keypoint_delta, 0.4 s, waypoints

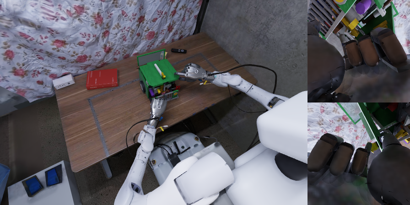R 142 737 636, -71 49 50, 55 83 -5, 25, tips -62 -144 231, -61 -178 229, -25 -142 141, -5 -144 132, 11 -151 128. L 57 852 522, 1 63 78, -1 -78 63, 43, tips -74 138 217, -75 193 221, -35 149 126, -22 154 116, -3 163 109. Camera 963, 0 86 51, 100 0 0

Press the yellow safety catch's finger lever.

R499500500506509498497495498t502496499i501502499l500500500 L486498525501498502502504495i500499500
